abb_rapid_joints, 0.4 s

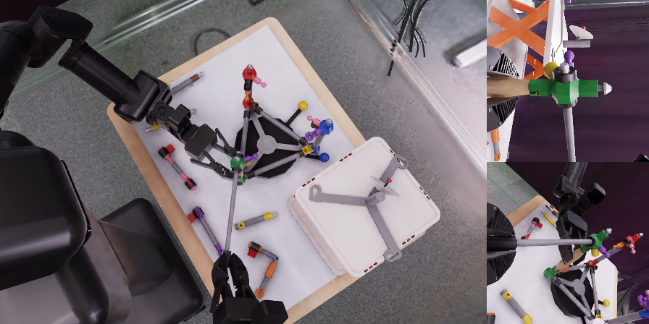R joints -45 -111 80 -147 -85 7 23, 246 -169 235, 28 82 -50, 68 -54 -50, 18. L joints -47 52 -99 -94 47 -39 -7, 378 -3 154, 35 -94 0, -94 -35 -1, 21. Camera 270 -193 1102, 13 21 -97, 85 -53 0
T_ROB_R: MoveAbsJ [-45.1,-110.6,80.4,-146.6,-84.9,7.4,22.8], vmax, fine, tool0;
T_ROB_R: g_MoveTo 17.8;
T_ROB_L: MoveAbsJ [-46.9,51.5,-99.2,-94.4,46.7,-39.3,-6.9], vmax, fine, tool0;
T_ROB_L: g_MoveTo 21.5;

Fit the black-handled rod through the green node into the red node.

T_ROB_R: MoveAbsJ [-45.4,-109.0,79.6,-146.6,-85.7,8.3,21.1], vmax, fine, tool0;
T_ROB_R: g_MoveTo 0.0;
T_ROB_L: g_MoveTo 0.3;
